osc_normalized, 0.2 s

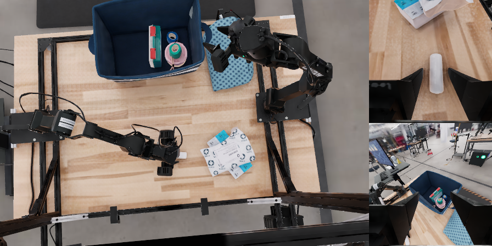R 121 -196 491, 55 70 -46, 71 -68 -18, 66. L -164 -53 22, -7 -58 -81, -99 13 -1, 50. Camera -298 -73 1479, 18 -2 -98, -9 -100 0

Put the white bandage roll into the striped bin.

[0.000, 0.000, 0.000, 0.000, 0.000, 0.000, -0.66, -0.001, -0.013, -0.017, 0.000, 0.000, 0.000, -0.15]
